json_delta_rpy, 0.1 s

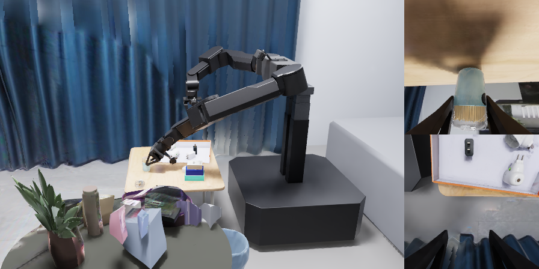R 402 -265 204, -1 0 -100, 100 0 -1, 52. L 653 37 49, 67 -8 -74, 12 99 0, 40. Camera 575 1781 824, -10 -93 -34, -99 11 0

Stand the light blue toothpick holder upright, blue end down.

{"right": {"grip": 0.53}, "left": {"position": {"x": -0.6, "y": 0.7, "z": -1.5}, "rotation": {"roll": 0.1, "pitch": 0.1, "yaw": 0.0}, "grip": 0.00}}
